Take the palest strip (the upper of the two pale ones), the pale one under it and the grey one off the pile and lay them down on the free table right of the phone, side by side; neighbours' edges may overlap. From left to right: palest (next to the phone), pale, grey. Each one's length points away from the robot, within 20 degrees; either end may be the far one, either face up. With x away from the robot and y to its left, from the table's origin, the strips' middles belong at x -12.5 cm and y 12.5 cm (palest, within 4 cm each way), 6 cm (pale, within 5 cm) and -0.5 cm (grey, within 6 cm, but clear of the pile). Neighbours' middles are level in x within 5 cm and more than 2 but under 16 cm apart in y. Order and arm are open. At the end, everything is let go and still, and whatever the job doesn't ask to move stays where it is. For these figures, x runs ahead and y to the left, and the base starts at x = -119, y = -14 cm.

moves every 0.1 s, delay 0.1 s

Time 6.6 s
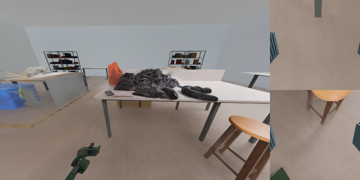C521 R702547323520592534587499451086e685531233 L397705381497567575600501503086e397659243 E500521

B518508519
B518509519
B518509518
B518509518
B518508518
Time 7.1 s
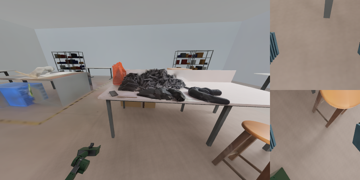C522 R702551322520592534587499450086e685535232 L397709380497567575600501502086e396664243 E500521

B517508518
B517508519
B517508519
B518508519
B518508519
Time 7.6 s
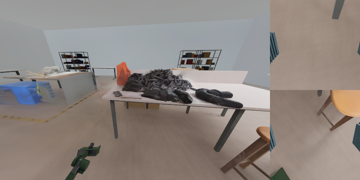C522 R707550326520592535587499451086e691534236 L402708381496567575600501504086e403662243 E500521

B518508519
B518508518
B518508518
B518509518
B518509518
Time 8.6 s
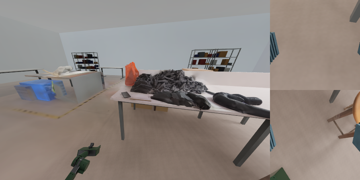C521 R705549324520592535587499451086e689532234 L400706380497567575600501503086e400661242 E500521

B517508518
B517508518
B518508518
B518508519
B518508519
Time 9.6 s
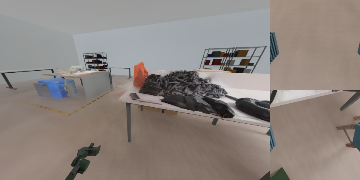C520 R703547322520592534586499450086e686531232 L399705383498567575600501502086e397660245 E500521

B518508519
B518508519
B518508519
B518508519
B518508518
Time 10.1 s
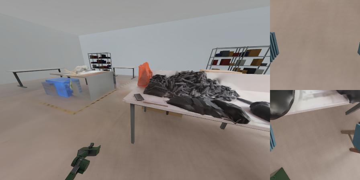C520 R702548323520592534587499451086e686531233 L397705380497567575600501503086e397660243 E500521

B518508518
B518508518
B518508519
B517508519
B517508519
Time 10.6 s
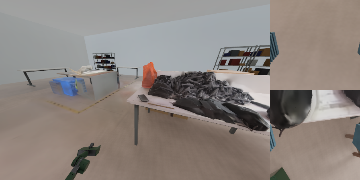C521 R703548324520592535587499451086e687532233 L397706379496567575600501503086e398660241 E500521

B517508519
B518508519
B518508518
B518508518
B518508518
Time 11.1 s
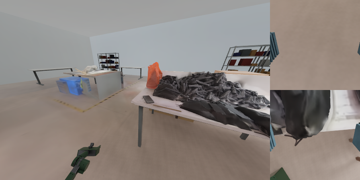C520 R701548320520592534587499450086e684532230 L396706379497567575600501502086e395661241 E500521

B518508519
B518508519
B518508519
B518508519
B518508519
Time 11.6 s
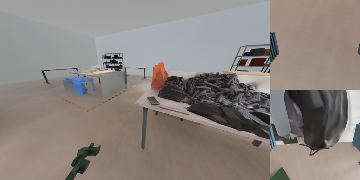C521 R704549322520592535587499451086e688533232 L399707378497567575600501503086e399662240 E500521

B518508518
B518508518
B518507518
B518507519
B518507519
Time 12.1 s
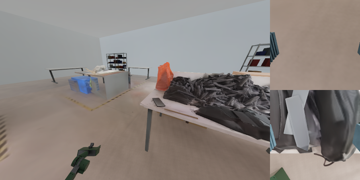C521 R702548322520592534587499450086e685532231 L398706381497567575600501502086e397660243 E500521

B518508519
B518508519
B518508519
B518508518
B513506513
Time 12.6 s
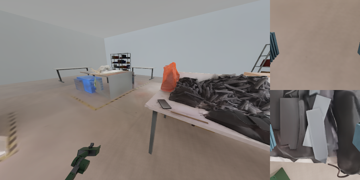C521 R702552321520592534587499451086e686536230 L397710378497567575600501503086e397664240 E500521

B509503508
hold
hold
hold
hold
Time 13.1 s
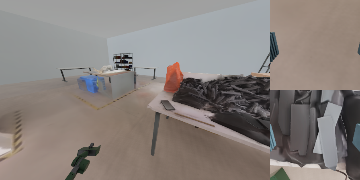C521 R703548323520592534587499450086e687532233 L399706381497567575600501502086e398660243 E496522

E225546
E225546
E268518
E338501
E410501
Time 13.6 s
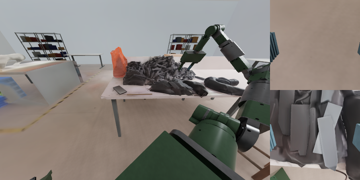C529 R613544424496592540599499512086e654528342 L334702289453567558579501562086e416656178 E461530

E475501
hold
hold
R502505500498499499500
R504510500496499498500
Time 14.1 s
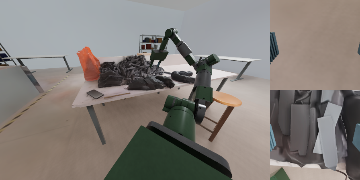C530 R550548451484592536591499542086e613531385 L324705237438567541556501583086e436660156 E445530

R508519499492498495489
R512528499488497493489
R517537500484496491483
R520544500482495490486
R517543500484496491486
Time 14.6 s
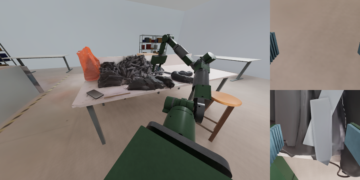C530 R556561451493599516588499548066e611531387 L324705237438567541556501583086e436660156 E445530

R513540500486497493490
R507531500493498496500
R503524499
R500515499
R500510500e502499498
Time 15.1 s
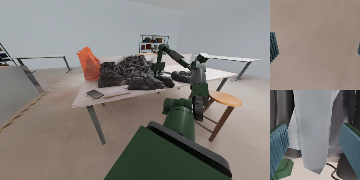C530 R561577450501600500585499552055e608533390 L324705237438567541556501583086e436660156 E445530

R500504500e501496498
hold
hold
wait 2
R500502499
R501504498
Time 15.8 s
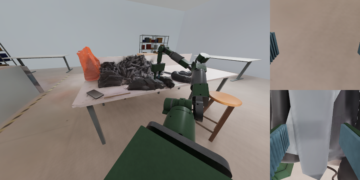C530 R561580450501600500586499552055e609533389 L324705237438567541556501583086e436660156 E445530

R501504498499501500500
R500504498
R500504498
R501504498
R501505499
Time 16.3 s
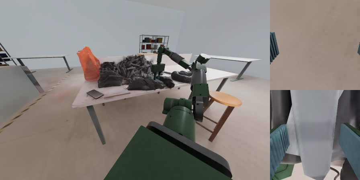C530 R561581449501600500586499551055e610534389 L324705237438567541556501583086e436660156 E445530

R500505500
R500503500
R500503500
R500504500
R500503500
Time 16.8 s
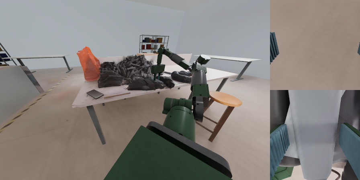C530 R561583449501600499586499551055e610536389 L324705237438567541556501583086e436660156 E445530

R500503500
R500504500
R500503500
R500500500
hold
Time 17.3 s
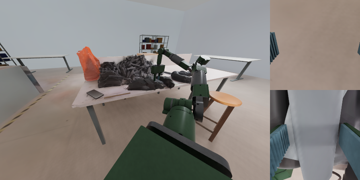C530 R561584449501600500586499551055e611536389 L324705237438567541556501583086e436660156 E445530

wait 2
R500501500500500500479
R500501500500500500479
R501501500500500500490
R501500500500500500490
R500500500500500500490
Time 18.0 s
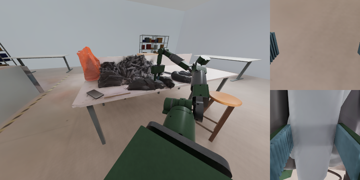C530 R561584449501600500586500552045e611536389 L324705237438567541556501583086e436660156 E445530

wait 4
R500493500
R500487500
R495474499
R489463497
R466471491500501500490
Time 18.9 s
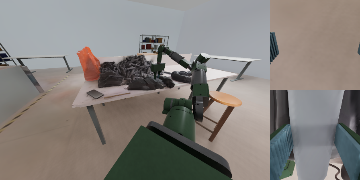C530 R560577449501600499586499551045e608532389 L324705237438567541556501583086e436660156 E445530

R447485486500502500490
R439496483500502499490
R437502483500502499490
R436504483500501500490
R437504483500502500490
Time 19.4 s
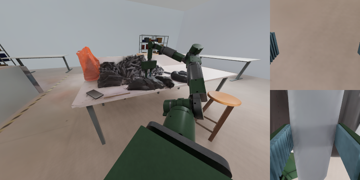C530 R535572442501600499588499547045e596520392 L324705237438567541556501583086e436660156 E445530

R437504482
R436504482500502499490
R436504482
R436505482500502500490
R436505482
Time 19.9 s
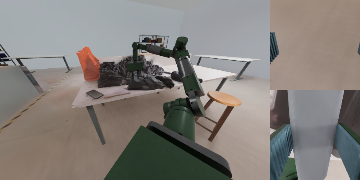C530 R498574432501600500590499543045e570510395 L324705237438567541556501583086e436660156 E445530

R436504482500502500490
R436504482
R436505482500502500490
R436505482500502500490
R436505481500502499490
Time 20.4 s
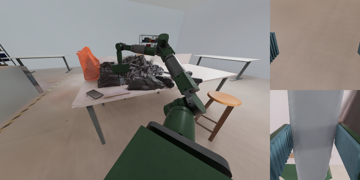C530 R468576424501600500592499539045e544507395 L324705237438567541556501583086e436660156 E445530

R437512480
R439520479500501500490
R455532484
R469540488
R485535494
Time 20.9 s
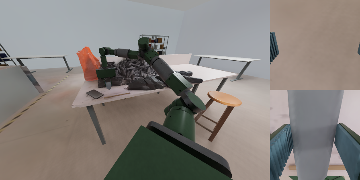C530 R435586414501600500593499536045e515512390 L324705237438567541556501583086e436660156 E445530

R496527497
R500514499
R500504500
hold
hold
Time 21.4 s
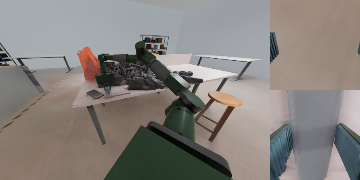C530 R433595413501600500593499536045e512517391 L324705237438567541556501583086e436660156 E445530

R501502500
R501504500
R501503500
R500503500
R500504500
R500503500
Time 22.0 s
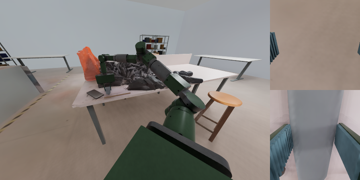C530 R433596413501600500593499536045e512517391 L324705237438567541556501583086e436660156 E445530

R500503500
R500505500
R500504500
R500503500
R500504500
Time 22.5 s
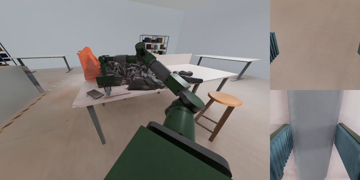C530 R433598413501600500593499536045e512518391 L324705237438567541556501583086e436660156 E445530

R500503500
R500503501
R500500500
R500500500
hold
R500500500
R500499500
R500498500
hold
R500499500500500500514
R500499500500500500510
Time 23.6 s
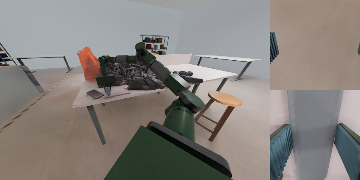C530 R433599413500600500593500536045e512518392 L324705237438567541556501583086e436660156 E445530

hold
hold
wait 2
R500494500
R500488500
R500475500
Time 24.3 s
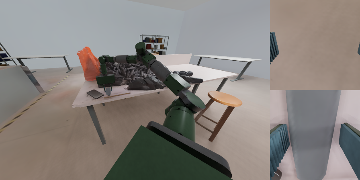C530 R434598413501600500593499536055e513517391 L324705237438567541556501583086e436660156 E445530

R500464500
R511454505
R522450509
R539464516500503501500
R551481521500505501500
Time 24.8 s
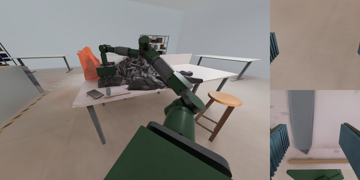C530 R440577416501600500594499535055e518510389 L324705237438567541556501583086e436660156 E445530

R558490524500504500500
R558494524500504500500
R558495524500504500500
R559495524500504501500
R559495524500504501500
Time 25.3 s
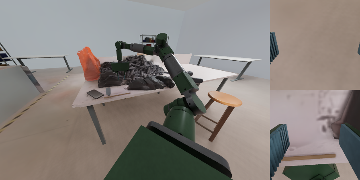C530 R470573428501600500596499528055e544507394 L324705237438567541556501583086e436660156 E445530

R559495524500504500500
R558495524500504500500
R558496523500504501500
R558496523500504501500
R558496523500504500500
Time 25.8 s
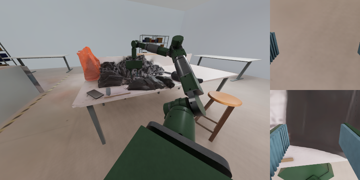C530 R501570441500600500598500521055e568510395 L324705237438567541556501583086e436660156 E445530

R558496523499504500500
R558496524499504501500e532516499
R558496524500504501500e530516499
R558497523500504501500
R557502522
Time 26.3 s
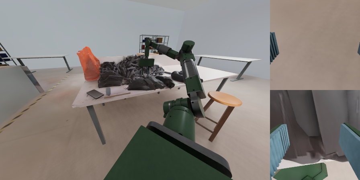C530 R529568452500600499599500516055e584516395 L324705237438567541556501583086e436660156 E445530

R557508522500502500500
R549515519
R540520516
R522521508
R508521503
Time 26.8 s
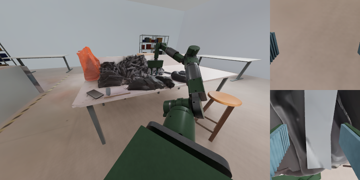C530 R555574462500600499599500514055e595523394 L324705237438567541556501583086e436660156 E445530

R501515500
R500510500
R500505500
hold
hold
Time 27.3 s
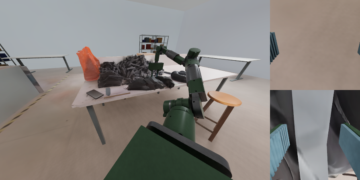C530 R557580463499600499599501514055e597526394 L324705237438567541556501583086e436660156 E445530

hold
R500502501
R500503501
R500504500
R500505501
R499505501
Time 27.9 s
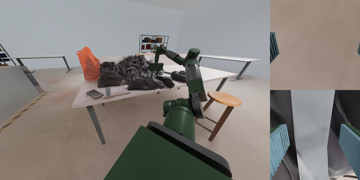C530 R557581463499600499599501513055e598527394 L324705237438567541556501583086e436660156 E445530

R499504500500501500500
R500504500
R500505500
R500503500
R500503500
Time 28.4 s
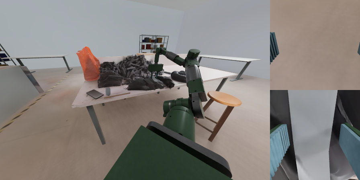C530 R557584464499600500599501513055e598528394 L324705237438567541556501583086e436660156 E445530

R500504500
R500503500
R500503500
R500504500
R500502500
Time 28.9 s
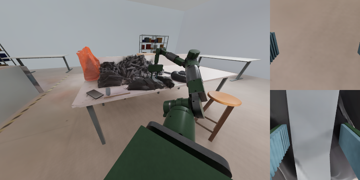C530 R557585464499600500599501513055e599528394 L324705237438567541556501583086e436660156 E445530

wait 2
R500499500
R500498500
R501498500
hold
R500500500500500502500
R500501500500500504500
R500502500499500505500
R500502500499500505500
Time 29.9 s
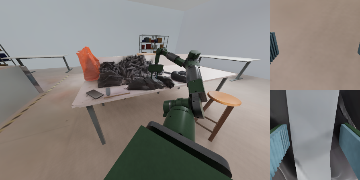C530 R557585464496600499599504512055e600529394 L324705237438567541556501583086e436660156 E445530

R500501500500500503479
R500500500500500500479
R500500500500500500490
R501499500500500500491
R501498500500500501491
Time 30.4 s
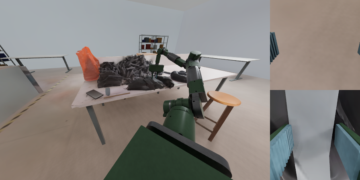C530 R558585464494600499599506512044e600530394 L324705237438567541556501583086e436660156 E445530

R501498500
hold
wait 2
R499493500
R500487500
R495474498
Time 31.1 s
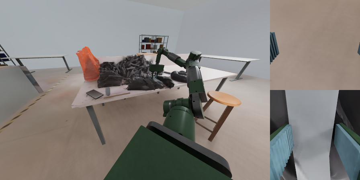C530 R558585464493600499599507511044e601530393 L324705237438567541556501583086e436660156 E445530

R489462496
R467471489501497499490
R448485482501495498490
R440496478500495498490
R439502478500495499490
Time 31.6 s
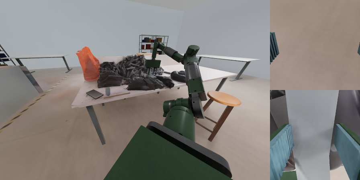C530 R542572458495600499599505516044e592521394 L324705237438567541556501583086e436660156 E445530

R438505478500495499490
R438505477500495499490
R438505477500495498490
R438505477501495498490
R438505477501495499490
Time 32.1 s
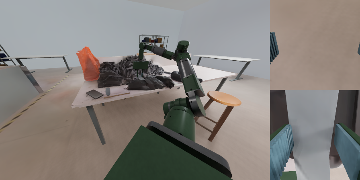C530 R513574448497600499597503523044e578516397 L324705237438567541556501583086e436660156 E445530

R438504477500495499490
R438504477500495498490
R438505477500495498490
R438505477500495498490
R438505477501495499490
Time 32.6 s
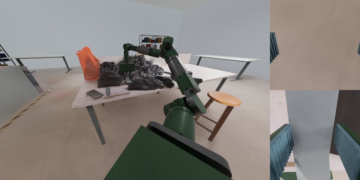C530 R477577434500600499595500533044e551511397 L324705237438567541556501583086e436660156 E445530

R439512477501496499490
R441519478500497499490
R456532483
R470542488
R486537494
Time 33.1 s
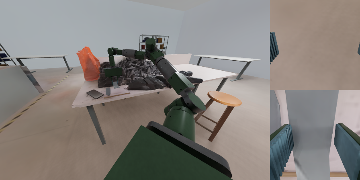C530 R449587424500600500593500537044e526513395 L324705237438567541556501583086e436660156 E445530

R496528498
R500517500
R501508500
R500504500
R500502501
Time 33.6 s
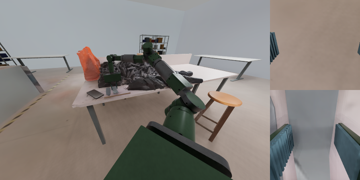C530 R447598423501600500593499538044e524518397 L324705237438567541556501583086e436660156 E445530

R500501501500500500514
R500500500500500500511
hold
hold
hold
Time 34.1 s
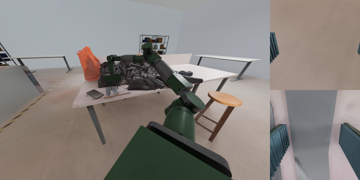C530 R447598423501600500593499538055e524518397 L324705237438567541556501583086e436660156 E445530

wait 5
R500493500
R500486500
R502471500
R505458501
R524457506
R543460510
